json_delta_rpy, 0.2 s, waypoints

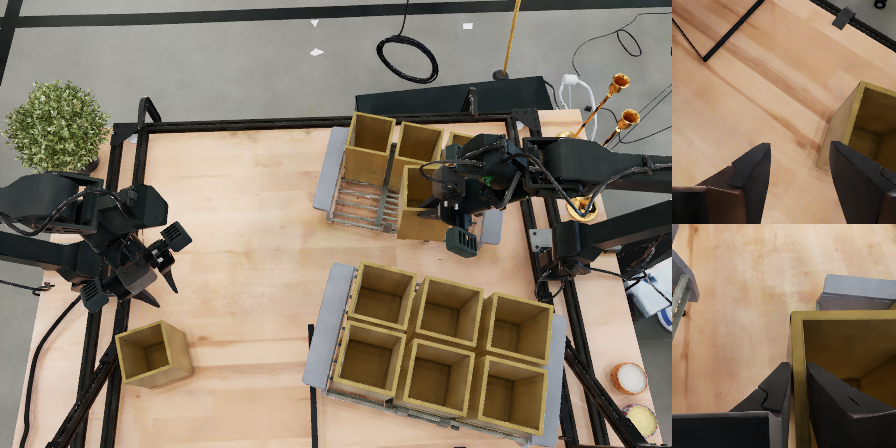R 36 -157 251, 7 66 -74, 99 -12 -1, 6. L -82 278 222, -45 -36 -82, -60 80 -1, 29. Camera -288 1 1034, 36 -1 -93, -4 -100 0

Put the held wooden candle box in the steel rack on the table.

{"right": {"position": {"x": 19.6, "y": -72.1, "z": -30.5}, "rotation": {"roll": 1.9, "pitch": -0.9, "yaw": -8.0}, "grip": 0.00}, "left": {"position": {"x": -27.0, "y": 29.0, "z": -38.4}, "rotation": {"roll": 1.0, "pitch": 0.2, "yaw": -20.1}, "grip": 0.38}}
